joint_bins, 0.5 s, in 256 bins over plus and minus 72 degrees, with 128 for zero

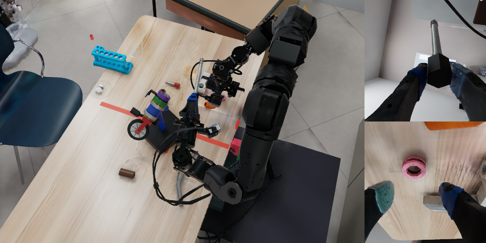R joints 25 42 -70 87 20 33 -71, 189 -197 32, 0 -26 -97, 100 0 0, 45. L joints 0 -42 27 88 35 28 -66, 223 50 285, 19 -94 28, 4 -27 -96, 21. Camera -20 739 1240, 21 -52 -83, -93 -38 0

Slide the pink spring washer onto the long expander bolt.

127 126 127 121 124 128 134 128 128 128 128 128 128 128 128 0
